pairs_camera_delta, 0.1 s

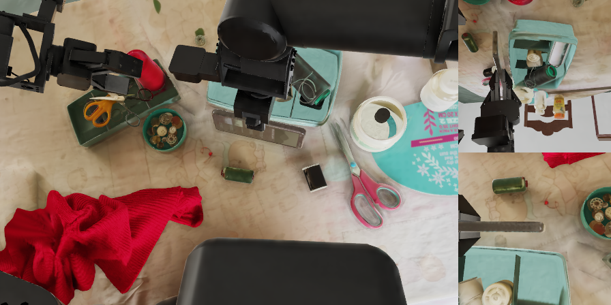R 51 -57 789, 8 34 94, 27 -91 31, 11. L -139 -114 718, 92 17 35, 37 -10 -92, 102. Camera 864, -13 -16 -98

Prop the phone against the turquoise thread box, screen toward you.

R: position x=+2 y=+1 z=+1 rotation rx=+0.0 ry=+0.4 rz=-0.2 grip=-11 | L: position x=+0 y=+0 z=+0 rotation rx=+0.0 ry=-0.1 rz=+0.0
